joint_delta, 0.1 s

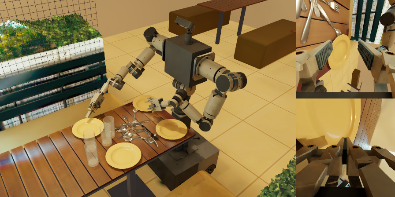R joints 148 -95 34 35 22 -29 114, 712 -226 72, 77 29 -57, 52 24 82, 0. L joints -101 -97 145 -116 -29 74 -69, 334 -5 149, 7 -84 -53, 5 -53 85, 48. Camera 1206 1304 1285, -46 -69 -56, -83 56 0

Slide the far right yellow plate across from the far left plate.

R538427523432501449506500 L500500500500500500500501
